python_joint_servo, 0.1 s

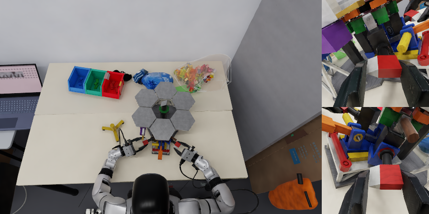R joints -11 -62 25 -3 29 -18 20, 303 -123 78, 65 73 -23, 74 -52 42, 35. L joints -32 35 -27 28 -23 -37 -46, 325 47 82, 43 -90 0, -81 -38 -44, 35. Camera -16 -21 1102, 47 -2 -88, -1 -100 1
right.servo_j([-0.194, -1.086, 0.443, -0.061, 0.499, -0.310, 0.350])
right.gripper.move(0.035)
left.servo_j([-0.557, 0.619, -0.465, 0.480, -0.404, -0.641, -0.804])
left.gripper.move(0.035)

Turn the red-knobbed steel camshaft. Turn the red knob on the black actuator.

right.servo_j([-0.228, -1.098, 0.443, -0.054, 0.717, -0.203, 0.473])
right.gripper.move(0.000)
left.servo_j([-0.574, 0.606, -0.459, 0.536, -0.303, -0.757, -0.758])
left.gripper.move(0.000)
